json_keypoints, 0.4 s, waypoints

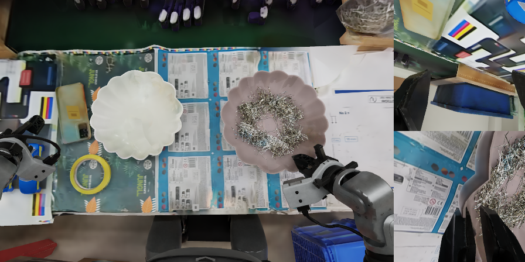R 210 -200 104, 38 30 -87, 76 43 48, 11. L 273 403 114, 59 26 -76, -57 80 -17, 79. Camera 152 0 697, 20 3 -98, 1 -100 -3
{"right": {"points": [164.7, -236.1, 209.0, 198.7, -206.7, 96.7, 222.0, -193.4, 111.4]}, "left": {"points": [201.9, 371.3, 205.5, 245.0, 443.0, 106.2, 301.6, 363.1, 122.6]}}

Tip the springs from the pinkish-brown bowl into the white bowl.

{"right": {"points": [215.3, -218.2, 254.2, 245.3, -184.3, 142.6, 260.4, -174.5, 151.4]}, "left": {"points": [202.0, 371.2, 205.5, 245.1, 443.0, 106.1, 301.9, 362.7, 122.8]}}
